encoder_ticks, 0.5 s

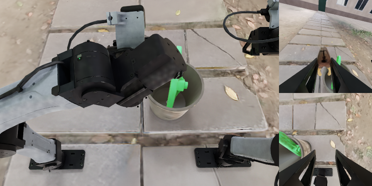R joints -12 76 95 -83 -7 -11, 272 -347 303, 46 2 -89, 2 -100 -2, 50. L joints -78 92 111 -67 -64 -55, 220 7 391, 94 -9 -33, -4 -99 16, 34. Camera -91 8 712, 46 -1 -89, -1 -100 1
1910,2911,3131,1107,1972,1923,50,1162,3098,3312,1286,1320,1421,34

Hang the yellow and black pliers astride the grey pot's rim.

1910,2911,3131,1107,1972,1923,51,1159,3080,3253,1320,1319,1419,0
